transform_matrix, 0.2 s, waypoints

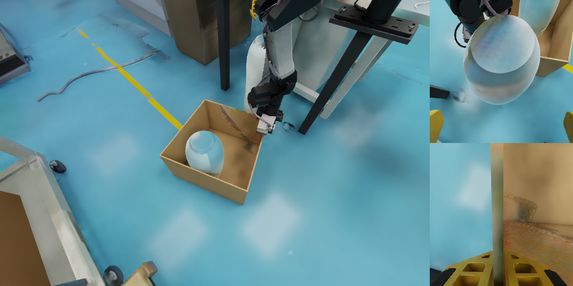R -260 -160 220, -19 -7 -98, -34 94 0, 5. L -66 8 532, -61 -27 -74, -43 90 2, 94. Camera -707 -315 870, 34 37 -87, 65 -76 -7
right matrix: -0.921 -0.341 -0.189 -0.260 -0.334 0.940 -0.068 -0.160 0.201 0.000 -0.980 0.220; gripper: 0.005
left matrix: -0.663 -0.433 -0.611 -0.066 -0.335 0.901 -0.275 0.008 0.670 0.023 -0.742 0.532; gripper: 0.094

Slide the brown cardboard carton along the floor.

right matrix: -0.930 -0.354 -0.100 -0.217 -0.347 0.935 -0.075 -0.166 0.120 -0.035 -0.992 0.224; gripper: 0.000
left matrix: -0.662 -0.432 -0.612 -0.066 -0.335 0.901 -0.275 0.008 0.670 0.023 -0.742 0.532
